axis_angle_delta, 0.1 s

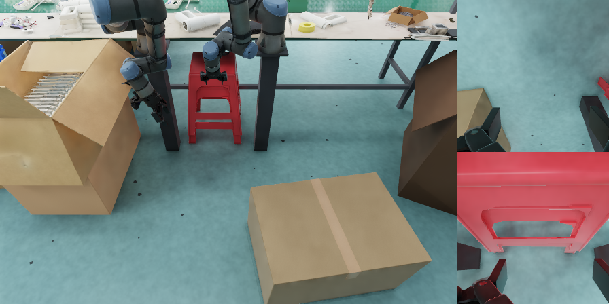R -31 -9 549, 46 0 -89, 0 -100 1, 83. L -318 216 528, 0 -38 -92, 100 1 0, 86. Camera -1394 -103 1449, 68 1 -73, 1 -100 -1

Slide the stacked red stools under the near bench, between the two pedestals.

done
